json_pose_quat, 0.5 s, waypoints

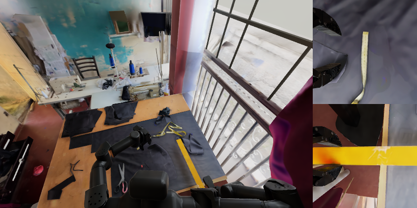R 74 -378 85, 0 0 -100, 29 -96 0, 47. L 513 83 71, -1 1 -100, 70 -71 -1, 69. Camera -73 -50 1246, 69 2 -72, -1 -100 -3
{"right": {"position": [0.074, -0.378, 0.085], "rotation": [0.000, 0.989, 0.149, -0.001], "gripper": 0.047}, "left": {"position": [0.513, 0.083, 0.071], "rotation": [0.004, -0.926, -0.379, 0.003], "gripper": 0.069}}

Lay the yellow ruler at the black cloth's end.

{"right": {"rotation": [0.000, 0.989, 0.150, 0.001], "gripper": 0.002}, "left": {"position": [0.463, 0.042, 0.120], "rotation": [0.001, -0.926, -0.378, 0.000], "gripper": 0.076}}
